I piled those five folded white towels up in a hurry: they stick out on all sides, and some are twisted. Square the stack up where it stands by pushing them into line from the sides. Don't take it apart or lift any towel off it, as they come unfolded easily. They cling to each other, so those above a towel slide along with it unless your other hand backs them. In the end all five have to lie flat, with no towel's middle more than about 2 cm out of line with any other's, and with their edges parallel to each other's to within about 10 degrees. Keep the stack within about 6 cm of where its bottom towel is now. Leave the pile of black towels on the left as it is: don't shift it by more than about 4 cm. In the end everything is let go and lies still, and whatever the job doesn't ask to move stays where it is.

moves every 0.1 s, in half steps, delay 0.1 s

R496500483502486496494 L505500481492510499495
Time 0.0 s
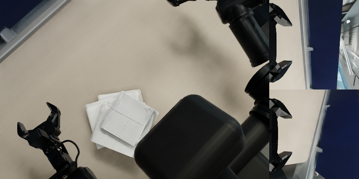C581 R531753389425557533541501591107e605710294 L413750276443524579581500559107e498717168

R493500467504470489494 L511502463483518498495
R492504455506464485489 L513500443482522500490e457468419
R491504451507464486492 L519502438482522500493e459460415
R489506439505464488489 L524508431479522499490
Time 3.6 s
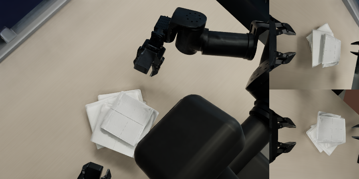C581 R511770313479590462411499545053e603703309 L470774224518585549593502464061e475682128

R494504489500490497500 L511506501494506499500
R495502494502494499500 L505502503
L504500502
hold
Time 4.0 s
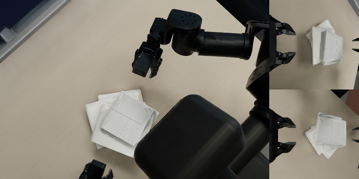C581 R510771312483591462408500540053e600704310 L471775224519587546592500461061e472682129

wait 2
Le470488504
Le444474510
Le433470516
Le433468519
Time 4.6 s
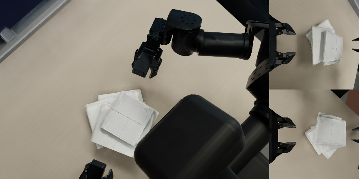C581 R510771312483591462408500540053e600704310 L472775225520587546592500461061e467680130

Le427464524
L496502495e422458531
L494500492e420456535
L492500491e421452539
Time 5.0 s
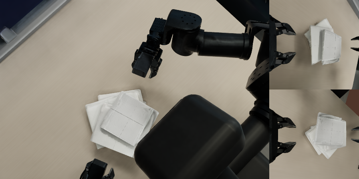C581 R510771312483591462408500540053e600704310 L473775226521586547591500459061e456675134

L488502489e423452545
L484502487e427452547
L483502486497496503500e433452547
L485502484496496501500e431450551
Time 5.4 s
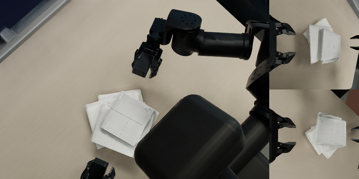C581 R510771312483591462408500540053e600704310 L474775227522586547591500458061e447671139

L481502480494494502500e439450545
L474502475495492504500e446452539
L472504472494490505500e453452531
L467504470494490505500e459454526
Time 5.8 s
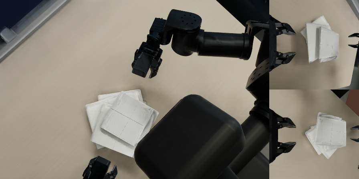C581 R510771312483591462408500540053e600704310 L476774228524585547590499456061e444670142

L465504467494488505500e467456519
L464504465494488505500
L473502476495492504500
L479504478494492502500e484476508
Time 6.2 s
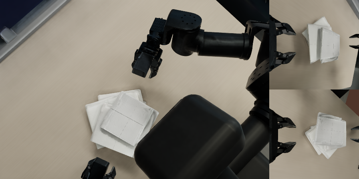C581 R510771312483591462408500540053e600704310 L474774227522585547590500457061e441668144

L484504480494492502500e485478510
L479502481497492503500
L478502482497490503500
L478504477495490504500
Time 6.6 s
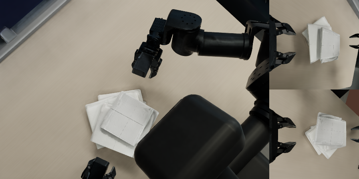C581 R510771312483591462408500540053e600704310 L474775227522586546590500457061e439667146

L487502485497494503500
L495500491
L499500496
hold
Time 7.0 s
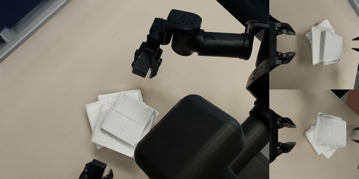C581 R510771312483591462408500540053e600703311 L472775225520587546592500460061e439665145

Re503482523
Re502462547
R505500509e501450558
R504500507e497446559
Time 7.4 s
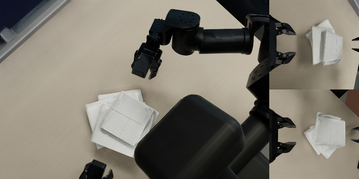C581 R509771311483590461408500540053e600700315 L472775224519587546592500460061e439665145

R504502505e494442562
R507502505e489434566
R509502508e486428565
R512504511e482426564
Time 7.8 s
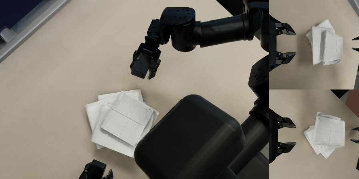C581 R508771310483590461408499538053e598692324 L472775224519587546592500460061e439665145

R513504510e477422560
R513504510e471418560
R513504510e474428550
R512504511
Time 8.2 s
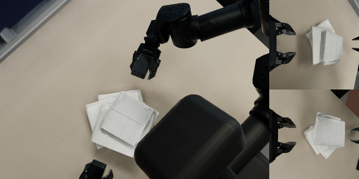C581 R508771310483590461407499538053e595684331 L472775224519587546592500460061e439665145

R514504514
R515506509499506498500e495466519
R515508506499506498500e495468519
R516506513500506497500
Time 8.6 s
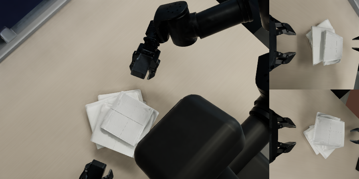C581 R508770311483590461407499537053e593680334 L472775224519587546592500460061e439665145

R515506506500506497500
R510506500
R506504498
hold
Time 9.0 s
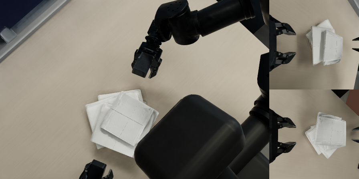C581 R510771312483591462408499540053e593678335 L472775224519587546592500460061e439665145

hold
hold
hold
hold
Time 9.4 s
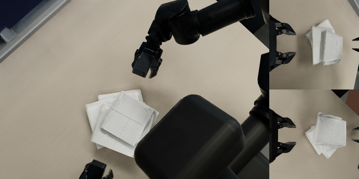C581 R510771312483591462408500540053e593677336 L472775224519587546592500460061e439666146

R503510472505504496516 L508504516491498502510
R504520445511506494516 L517506530484496506510
R504522419511504494512 L523500551487498506508
R505522418511506494518 L522502549487498506514
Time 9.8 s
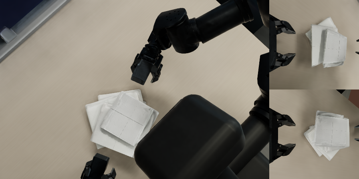C581 R510774307484593468410499544067e592680335 L473776227516591538593499463070e438671150

R505524418511506494515 L521502548485496507513
R505524418508506494510 L520502546486496509509
R493514428 L515500547494500505500
R481504438 L513498544497500503500
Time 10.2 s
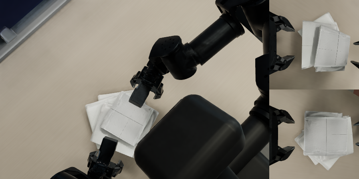C581 R511778293487596477413500549082e586686332 L478777234511595528594500465083e438683160

R468500461498492501500 L508500535
R464500472498486501500 L508500532
R461502490500486500500 L506502523
R462500495500486500500 L506500521
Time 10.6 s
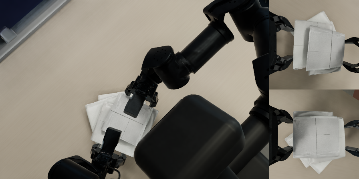C581 R506779286488596475410500544083e579690330 L479777240510596527594500465083e439688166

R466500497501488502500 L507500518
R471500496501488502500 L506500516502498499500
R478500495500490500500 L504500515
R480498498500492500500 L505500512
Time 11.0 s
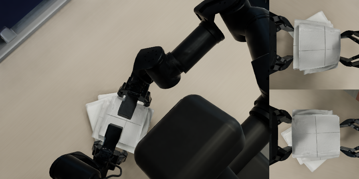C581 R500779286490596474407500536083e573690330 L480778243510596527594500466083e440690169

R482498497500494500500 L503500510
R482500497500494500500 L505500509
R485500494500494500500 L504500507
R489500496 L502500509
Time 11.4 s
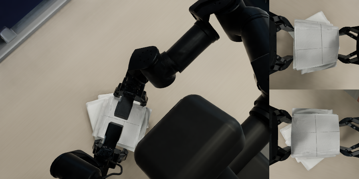C581 R497779286492596474405500532083e570689330 L481778244510596527594500466083e440691169

R489498496498496501500 L502500509
R492498496 L502498509
R495498497 L504498507
R496498493 L502498506
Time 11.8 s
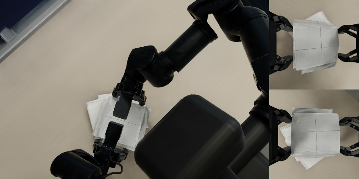C581 R496779286492596474405500531083e569689330 L481778244510596527594500466083e440691170

R496498493 L502498506
R498498494 L502498506
R499498496 L502498506
R499498496 L502498506
